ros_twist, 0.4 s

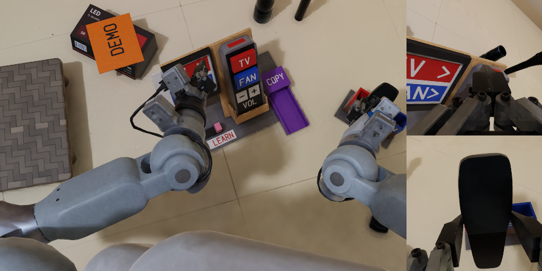R 497 -289 219, 71 -32 -62, -43 -90 -1, 51. L 485 121 302, 87 2 -50, 38 -67 64, 0. Camera 101 41 1190, 24 5 -97, 20 -98 0

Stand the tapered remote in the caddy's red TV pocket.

right_twist: {linear: {x: 0.117, y: -0.031, z: 0.001}, angular: {x: -0.41, y: -0.88, z: 0.10}}
right_gripper: {position: 0.009}
left_twist: {linear: {x: 0.000, y: 0.000, z: 0.000}, angular: {x: 0.00, y: 0.00, z: 0.00}}
left_gripper: {position: 0.000}
